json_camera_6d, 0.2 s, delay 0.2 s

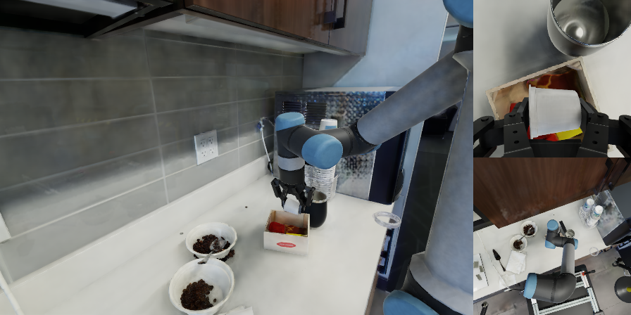R 181 157 735, 14 89 44, 80 16 -57, 44. Camera 498, -4 -95 -32
{"arm": {"position": [0.181, 0.157, 0.735], "rotation": [0.578, -0.435, 0.690, 0.803, 0.157, -0.574], "gripper": 0.044}}

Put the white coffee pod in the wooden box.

{"arm": {"position": [0.184, 0.207, 0.752], "rotation": [0.586, -0.434, 0.684, 0.798, 0.160, -0.582], "gripper": 0.004}}
